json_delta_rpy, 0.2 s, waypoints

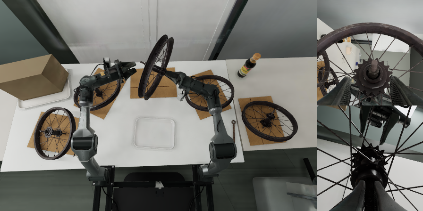R 437 -78 432, 46 89 3, -22 8 97, 9. L 476 87 434, 42 -90 -7, 7 -5 100, 45. Camera 0 -10 1193, 34 -2 -94, -3 -100 1

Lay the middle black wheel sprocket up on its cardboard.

{"right": {"position": {"x": 4.8, "y": 0.0, "z": -8.6}, "rotation": {"roll": -0.8, "pitch": 1.0, "yaw": -0.5}, "grip": 0.00}, "left": {"position": {"x": -0.1, "y": -0.2, "z": -0.2}, "rotation": {"roll": 0.1, "pitch": -0.1, "yaw": 0.0}, "grip": 0.44}}
